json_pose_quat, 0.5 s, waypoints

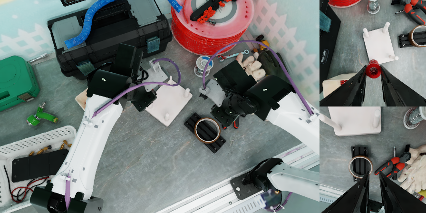R 251 -244 117, 19 5 -98, 43 -90 3, 22. L 385 -57 141, 13 -42 -90, -97 -25 -2, 29. Camera 142 11 753, 29 -13 -95, -39 -92 0
{"right": {"position": [0.251, -0.244, 0.117], "rotation": [0.005, -0.971, -0.219, -0.101], "gripper": 0.022}, "left": {"position": [0.385, -0.057, 0.141], "rotation": [0.133, 0.769, -0.598, 0.185], "gripper": 0.029}}

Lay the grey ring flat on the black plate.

{"right": {"position": [0.267, -0.235, 0.149], "rotation": [0.075, -0.909, -0.364, -0.186], "gripper": 0.042}, "left": {"position": [0.387, -0.056, 0.134], "rotation": [0.132, 0.771, -0.597, 0.180], "gripper": 0.000}}
